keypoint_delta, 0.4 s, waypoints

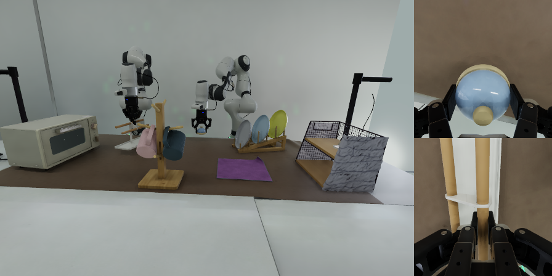R -445 271 1232, 0 100 0, -94 0 34, 14. L -34 363 1398, -1 100 0, -97 -1 -26, 66. Camera 425, 1 28 96, 100 -2 0

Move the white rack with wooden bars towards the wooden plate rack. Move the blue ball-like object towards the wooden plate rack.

R506484505488500509512500495 L538500460548501499460499501
